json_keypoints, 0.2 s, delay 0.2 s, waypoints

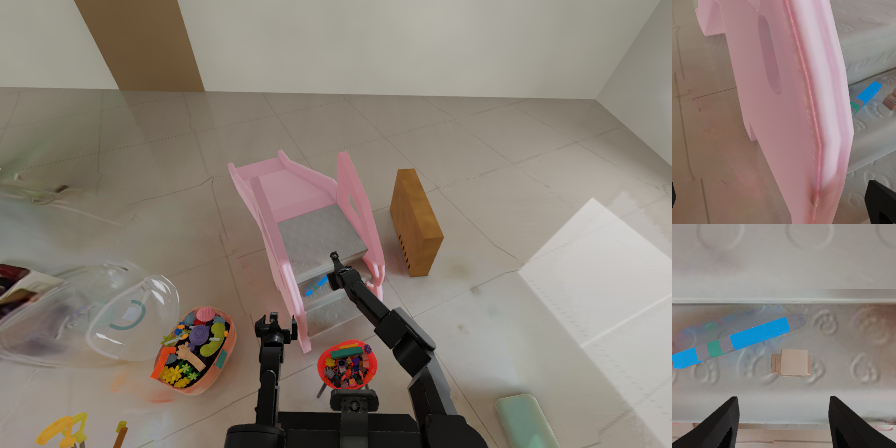R 633 28 453, 53 27 -80, 45 -89 0, 49. L 449 238 467, 93 2 -36, 1 -100 -3, 99. Camera -53 45 1550, 67 -1 -75, 0 -100 1
{"right": {"points": [569.1, -5.0, 549.4, 617.8, 58.4, 453.5, 648.7, -3.2, 453.2]}, "left": {"points": [337.4, 235.4, 509.6, 450.0, 178.2, 464.8, 448.7, 297.5, 468.4]}}

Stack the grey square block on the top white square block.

{"right": {"points": [502.5, -33.8, 582.0, 517.8, 49.0, 490.6, 570.9, 11.7, 488.7]}}
